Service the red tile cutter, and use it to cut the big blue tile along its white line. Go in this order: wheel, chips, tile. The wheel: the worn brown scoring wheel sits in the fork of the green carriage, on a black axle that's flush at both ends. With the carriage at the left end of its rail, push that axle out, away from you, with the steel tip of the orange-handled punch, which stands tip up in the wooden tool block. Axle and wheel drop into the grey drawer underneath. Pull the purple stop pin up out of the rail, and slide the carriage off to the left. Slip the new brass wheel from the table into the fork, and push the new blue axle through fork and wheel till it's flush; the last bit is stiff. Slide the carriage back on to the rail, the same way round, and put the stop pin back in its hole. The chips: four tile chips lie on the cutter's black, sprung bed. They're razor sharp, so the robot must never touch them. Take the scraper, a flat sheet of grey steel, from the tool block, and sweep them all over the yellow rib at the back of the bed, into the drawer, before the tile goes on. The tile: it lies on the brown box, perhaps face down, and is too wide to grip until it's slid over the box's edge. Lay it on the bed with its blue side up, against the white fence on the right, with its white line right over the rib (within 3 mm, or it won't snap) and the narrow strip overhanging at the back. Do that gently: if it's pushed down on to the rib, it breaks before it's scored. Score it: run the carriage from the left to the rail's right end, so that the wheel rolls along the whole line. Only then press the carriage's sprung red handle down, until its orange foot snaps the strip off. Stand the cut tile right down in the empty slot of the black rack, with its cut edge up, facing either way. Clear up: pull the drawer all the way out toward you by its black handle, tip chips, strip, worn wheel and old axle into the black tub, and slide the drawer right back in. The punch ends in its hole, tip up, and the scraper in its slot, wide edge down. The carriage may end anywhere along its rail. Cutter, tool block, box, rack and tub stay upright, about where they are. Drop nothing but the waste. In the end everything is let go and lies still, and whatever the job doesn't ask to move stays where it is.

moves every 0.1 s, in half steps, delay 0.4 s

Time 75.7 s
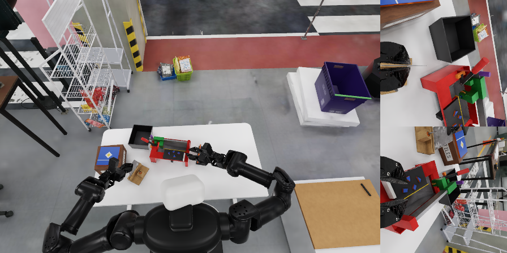C556 R500805402424546546552500586027e611750321 L406817389542560569588494452003e365754265

L621510483531556522498
L621526475533554529498
L622528471533554529498e514540542
L624528472531554529498e528570538
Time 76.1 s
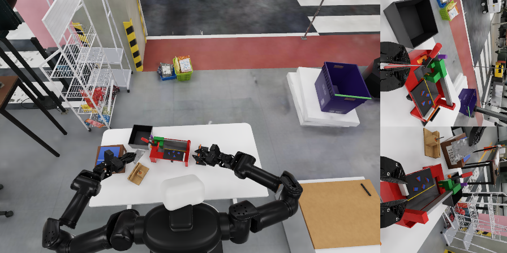C556 R505805400423547544550500587027e615747316 L419801396564541564571499430003e364753272

L627518477533552527498
L629514478536554526498
L614512479531548522498
L597510484524540518498
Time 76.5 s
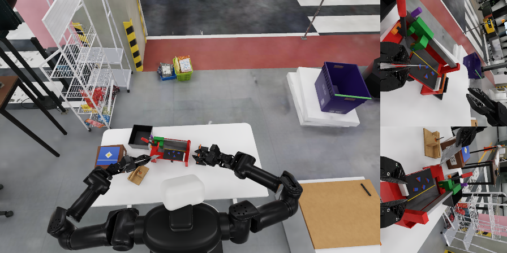C556 R505805399423547544550500587027e615747316 L442808391576545546535531412003e366757281

L566504491517526512498
L544500495510516507498
L518502497505508504498
L508498500
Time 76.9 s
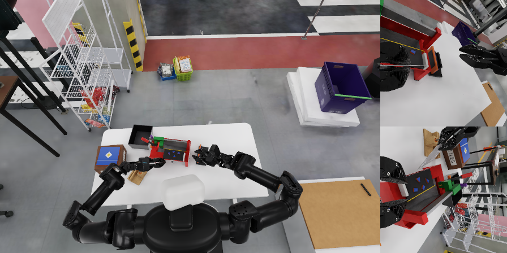C556 R505805399423546544550500587027e615747316 L464812386580552529497553415003e372769289

hold
L501498503
hold
hold
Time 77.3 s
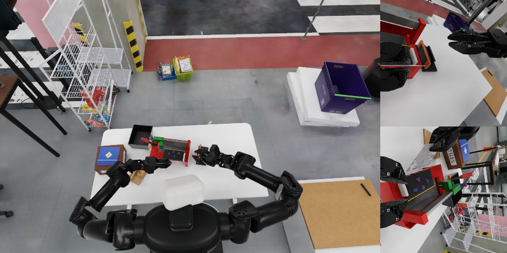C556 R505805399423546544550500587027e615747316 L469812385581553526489557419003e375772293

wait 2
L501508504
L500516508
L501518523
L503514537
L507506544
L506502546
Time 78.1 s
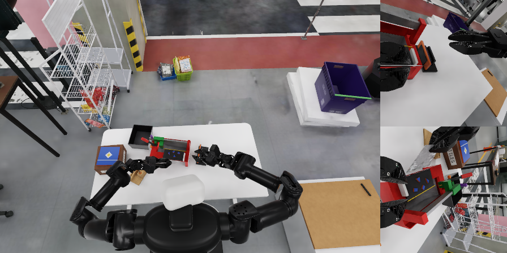C556 R505805399423546544550500587027e615747316 L470813386581553526489557419003e376773295

L506498548
L506500548
L508500547
L506500546
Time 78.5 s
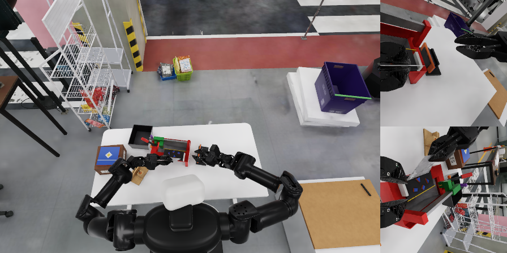C556 R505805399423546544550500587027e615747316 L470815394581553526489557419003e381776300

L506498546
L506498548
L504498528
L501500509
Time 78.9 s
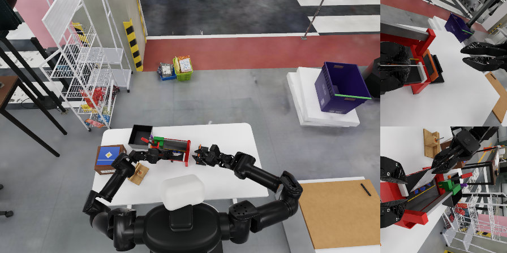C556 R505805399423546544550500587027e615747316 L472815404581553526489557419003e386778307

hold
hold
hold
hold
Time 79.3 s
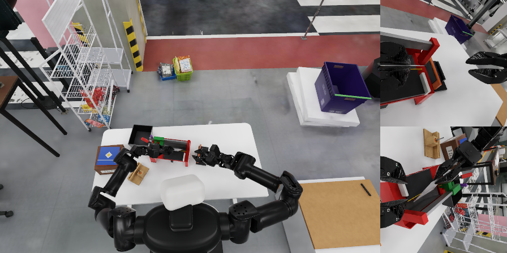C556 R505805399423546544550500587027e615747316 L472815410581552527490557419003e390778312

hold
hold
L506488494
L512476487
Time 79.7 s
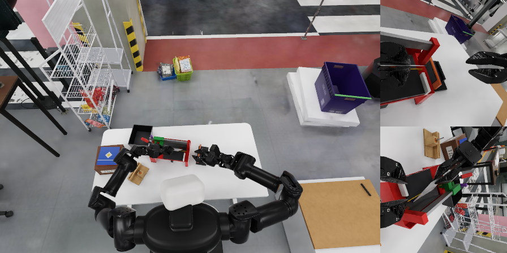C556 R505805399423546544550500587027e615747316 L472815410581552527489557419003e390778312

L507472445
L495474408
L486498391
L485512395
L490526451
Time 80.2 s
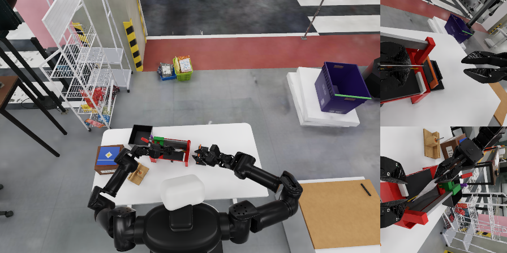C556 R505805399423546544550500587027e615747316 L475812405581552526489557419003e387778308

L498528508e516518501
L503514543e532528525
L506500548
L504498554
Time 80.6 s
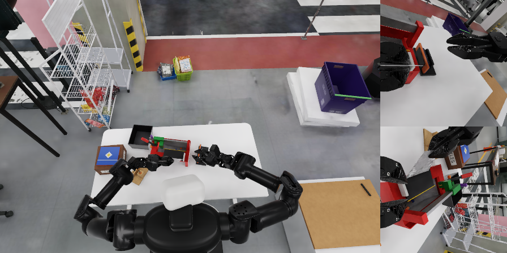C556 R505805399423546544550500587027e615747316 L473813387581553526489557419003e379776297

L507498550
L507498550
L505498550
L505498552
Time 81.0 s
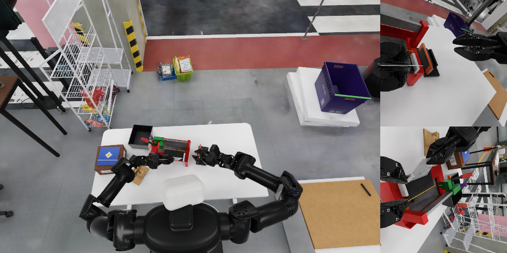C556 R505805399423546544550500587027e615747316 L474815396581553526489557419003e384779301

L505498552
L504498533
L503498511
hold
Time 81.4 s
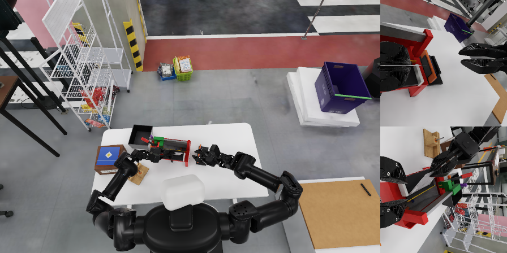C556 R505805399423546544550500587027e615747316 L475815405581553526489557419003e389780308

hold
hold
L493484487
L485470474
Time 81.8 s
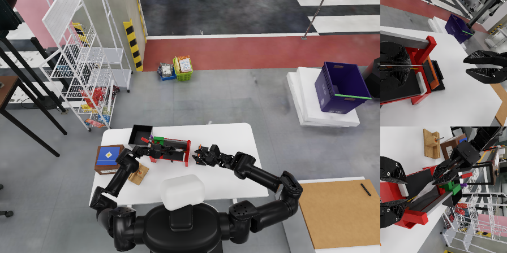C556 R505805399423546544550500587027e615747316 L475815409581553526489557419003e390780311

L466442449498498499498
L453420431
L419432437489482496498
L392458451477464495498
L369490469468452494498
L365500483464448493498e450440413
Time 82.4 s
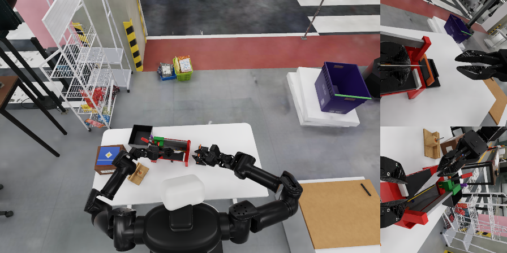C556 R505805399423546544550500587027e615747316 L471805400581552526490556418003e382775303

L359510487463446492498e465448424
L363504490465444491498
L361508490463444490498
L363508488463444490498
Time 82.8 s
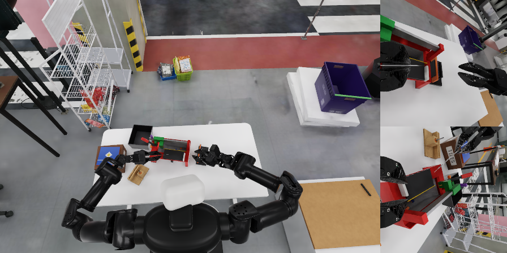C556 R505805399423546544550500587027e615747316 L447801393575554538521536409003e369764287

L377536491473438492498
L397562488482434492498
L435586480490442493498
L459584485499452497498
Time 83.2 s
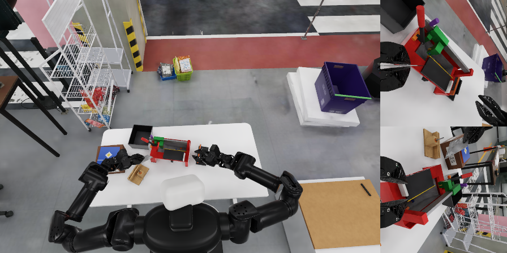C556 R505805399423546544550500587027e615747316 L420803390561562550558508419003e367760274

L483564486499470497498
L493544487499482497498
L497516497500492500498
L501506498
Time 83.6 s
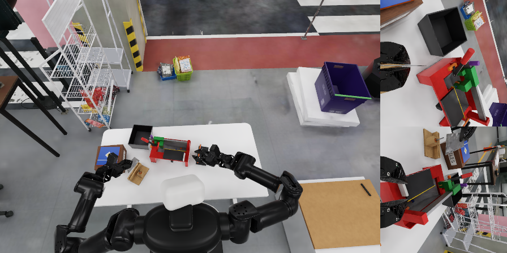C556 R505805399423546544550500587027e615747316 L403818388538564567587501450003e373768264

hold
hold
hold
hold
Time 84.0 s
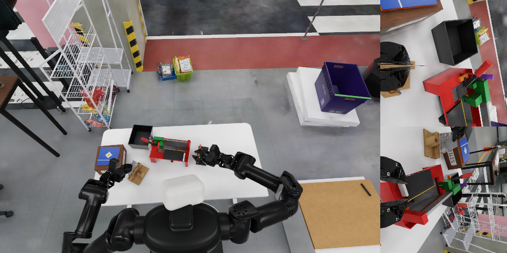C556 R505805399423546544550500587027e615747316 L402823387533564569590500457003e377774260

L500510500
L502518501
L502522501
L500522500
L498514499
L501506498
hold
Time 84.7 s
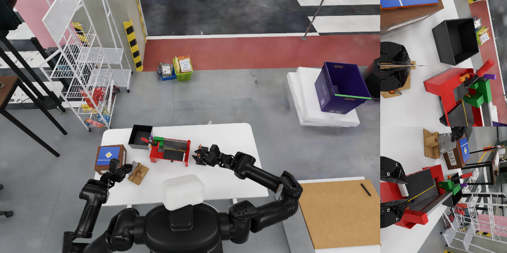C556 R505805399423546544550500587027e615747316 L403826387533564569590500456003e377774260

hold
L500514500
L500526500
L501532498
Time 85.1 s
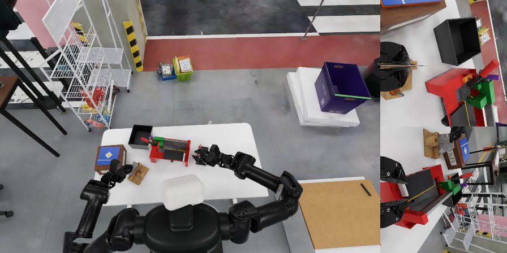C556 R505805399423546544550500587027e615747316 L403828387533564569590500457003e378774260

L503530499
L503518499498500499522
L501508498498500499522
L499500502500500500519
L500500500500500500508
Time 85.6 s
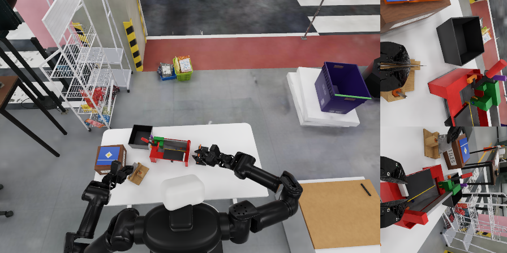C556 R505805399423546544550500587027e615747316 L403833387533564569590500457003e378775260

L500486500
L500474500
L491446508499498502500
L483428514497494501500
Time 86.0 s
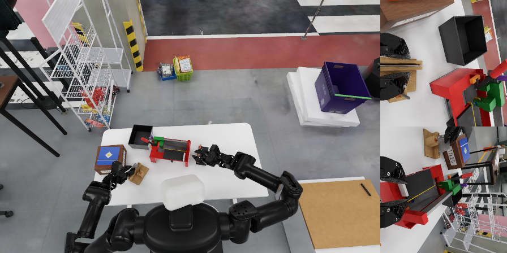C556 R505805399423546544549500587027e615747316 L403834387533565569590500457023e378775261

L444436545492484506532
L411462570483476507532
L398476583479472506525
L400480584479472506510
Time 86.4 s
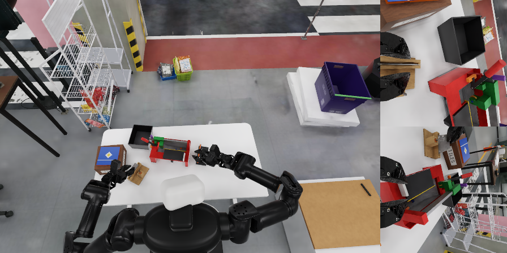C556 R505805399423546544549500587027e615747316 L402826387532566567591498458023e377774265

L403482583479472506500
L403482581479472506500
L405486581477472505500
L407488582477472505500e521424639
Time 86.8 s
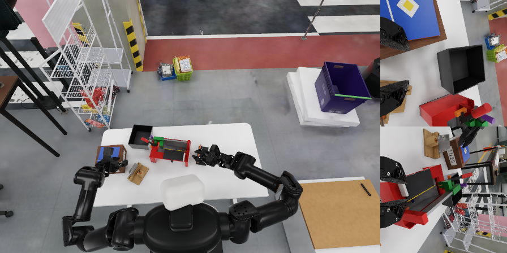C556 R505805399423546544549500587027e615747316 L383822400517577561597497477055e374770285

L442510576485482502500e530436612
L464528566491490501500
L491536541494496500500
L502526526
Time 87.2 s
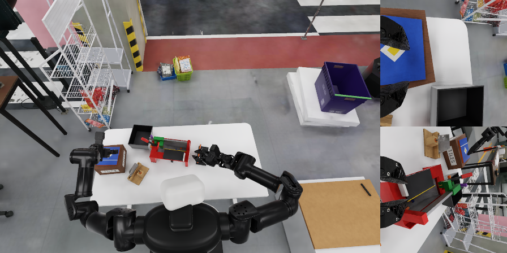C556 R505805399423546544549500587027e615747316 L363820416502587550600499497055e376762309

L500512513
L501504503
hold
hold
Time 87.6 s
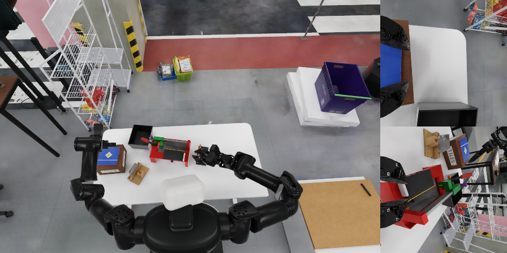C556 R505805399423546544549500587027e615747316 L358825426499589546600500502055e381755324

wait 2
L502516501
L502532501
L502528480
L500514460
L494502452
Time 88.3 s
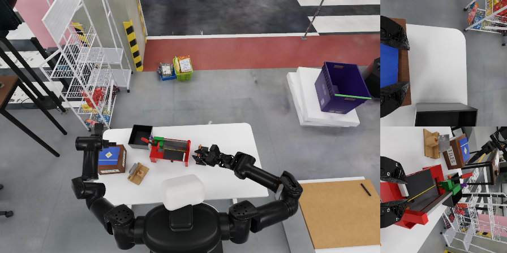C556 R505805399423546544549500587027e615747316 L359826426500588547600500501055e382756324

L493504448
L496506453
L496508459
L497508470
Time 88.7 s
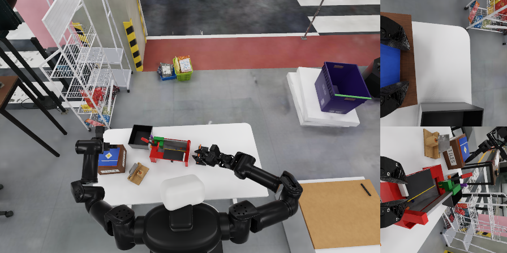C556 R505805399423546544549500587027e615747316 L359829421500588547600500501056e379759319

L497508476e484494478
L497496489e487486489
L493488496
L499466483510490495500
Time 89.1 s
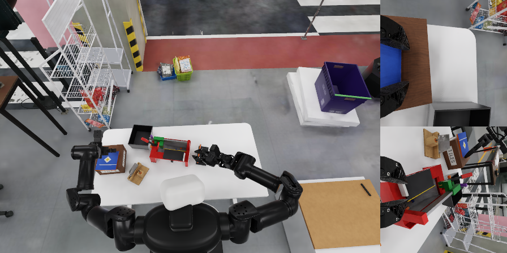C556 R505805399423546544549500587027e615747316 L359829415500588547600500501056e376760313

L500450466521478488500
L492456424534460479480
L496462398546448473480e529610308
L497474369553440466484e575630281
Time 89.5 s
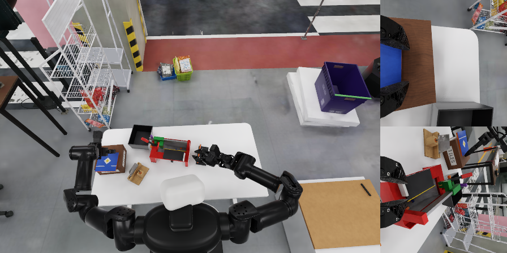C556 R505805399423546544549500587027e615747316 L361826413500587549600498503056e375762306

L482470350553434464494e628628280
L483482360552436460500e663608315
L491494388549444459500
L509506425547458458500
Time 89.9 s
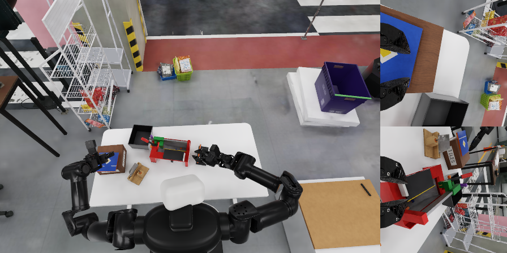C556 R505805399423546544549500587027e615747316 L363817401498571570594477526038e382777282

L510514442545464458500
L511524457544468455500e612506449
L513528466542470453500e579488443
L522542469540474452500
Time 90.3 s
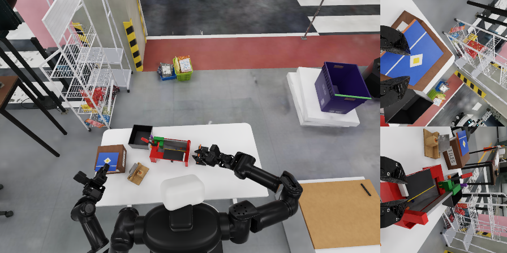C556 R505805399423546544549500587027e615747316 L363814379484544589567439542037e409794253

L525544474542474453500
L526550479540476452500e511480464
L528552484540476454500e506488481
L523550505527482469500
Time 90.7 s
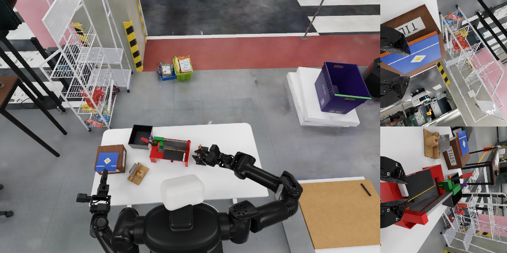C556 R505805399423546544549500587027e615747316 L364816373474518595534410527037e428795243

L521548527514488481500
L506524527507492492500e488514524
L504516520e474504509
L505506512
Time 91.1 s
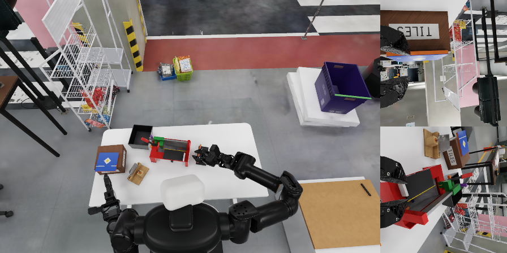C556 R505805399423546544549500587027e615747316 L367824370461502592503400504037e431793239

L505504504
L502500501
L500500500
hold
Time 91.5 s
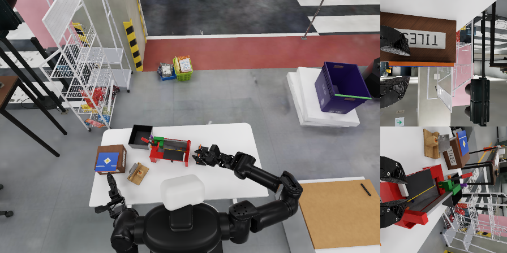C556 R505805399423546544549500587027e615747316 L368827374457501590500400501037e430795242

L494502511
L491502520
L487500534502498501500
L485502541e451506529
L489502536e442500517
L499500525
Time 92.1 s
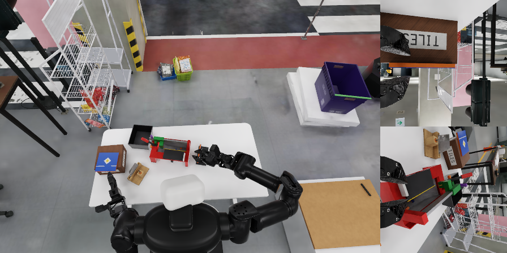C556 R505805399423546544549500587027e615747316 L367827376457501591500400501037e427795244

L503502511500500500463
L499502504500498500463
L501502503498500499473e470490497
L500502500498500499491e468490494
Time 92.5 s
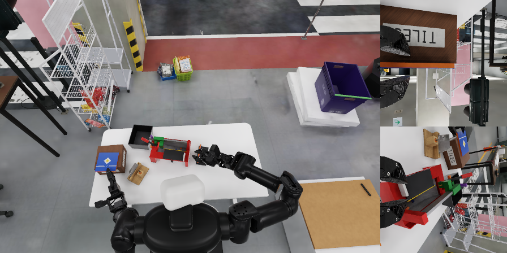C556 R505805399423546544549500587027e615747316 L365827382457500590500400500037e421796248

L504502501499502502491
L504502501500502500491
L500496500
L500490500
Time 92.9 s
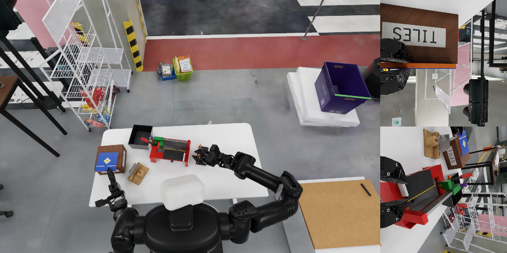C556 R505805399423546544549500587027e615747316 L364827383456500590500400500010e419796248

L498490499
L496492499e480492498
L496494499e480494498
L501496503
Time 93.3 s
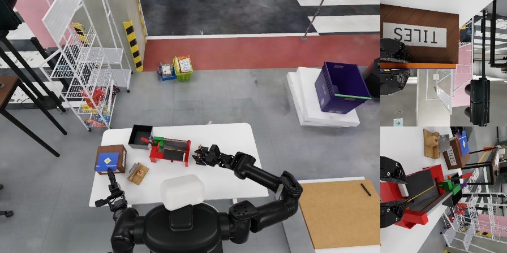C556 R505805399423546544549500587027e615747316 L365827383457501590499400501010e417795247

L501496503
L499496502
hold
hold
